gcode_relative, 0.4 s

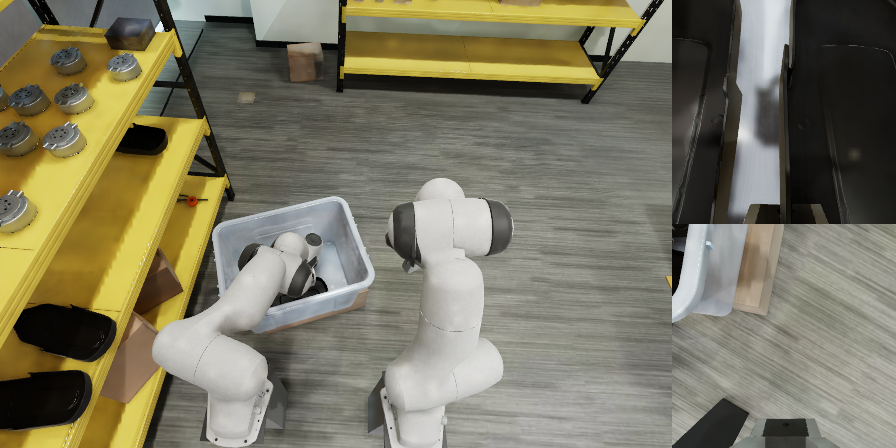R 422 -321 434, 0 0 -100, 51 -86 0, 0. L 550 146 56, -2 21 -98, 93 37 6, 5. Camera -164 -13 1559, 55 1 -84, 5 -100 2

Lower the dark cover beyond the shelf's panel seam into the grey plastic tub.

T1 G91 G1 X0.0 Y0.0 Z0.0 A0.0 B0.0 C0.0 S0.4
T2 G91 G1 X-0.5 Y-0.1 Z0.2 A0.1 B0.1 C-0.1 S0.0
